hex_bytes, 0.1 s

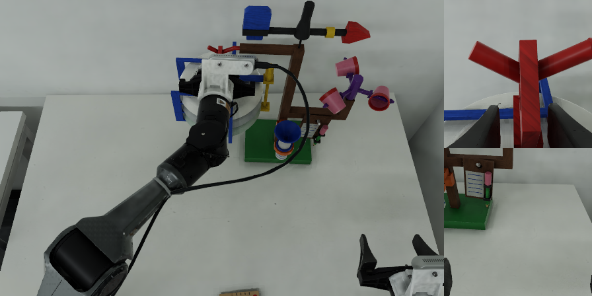R 300 700 204, 2 34 94, 100 -2 -1, 87. L -5 613 542, 7 24 97, 100 -1 -7, 28. Camera 912, 0 87 50, 100 0 0

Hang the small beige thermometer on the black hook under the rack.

80080080080080080000783A7D977E8178087E7AC0
